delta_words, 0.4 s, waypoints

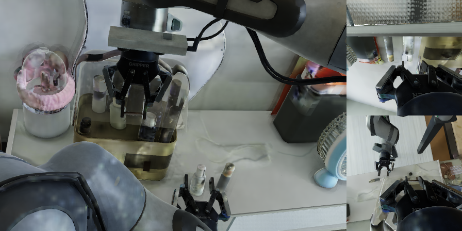R 10 485 535, 4 93 -38, -100 2 -6, 41. L 193 666 525, -1 -12 99, -100 1 -1, 61. Camera 751, 13 66 74, 98 -19 0

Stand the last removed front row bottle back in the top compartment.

R right 2 up 1 away 2 ccw 1 tipleft 1 close 40 L right 12 down 12 away 36 tipaway 3 cw 1 tipright 2 close 1
